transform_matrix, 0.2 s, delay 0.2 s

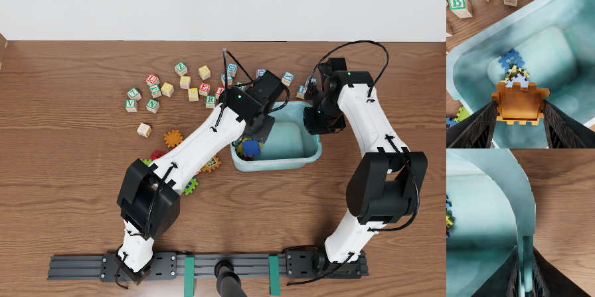R 363 -244 103, -2 1 -100, 6 -100 -1, 13. L 351 -64 152, 25 -23 -94, -46 -88 9, 50. Camera 20 37 893, 35 -2 -94, -1 -100 2
right matrix: 0.998 0.061 -0.015 0.363 0.061 -0.998 0.011 -0.244 -0.014 -0.012 -1.000 0.103; gripper: 0.013
left matrix: 0.853 -0.459 0.248 0.351 -0.410 -0.884 -0.226 -0.064 0.323 0.091 -0.942 0.152; gripper: 0.050

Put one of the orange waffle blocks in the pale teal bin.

right matrix: 0.998 0.060 -0.016 0.363 0.060 -0.998 0.011 -0.244 -0.016 -0.012 -1.000 0.103; gripper: 0.006
left matrix: 0.853 -0.462 0.245 0.349 -0.413 -0.882 -0.225 -0.045 0.320 0.090 -0.943 0.160; gripper: 0.066
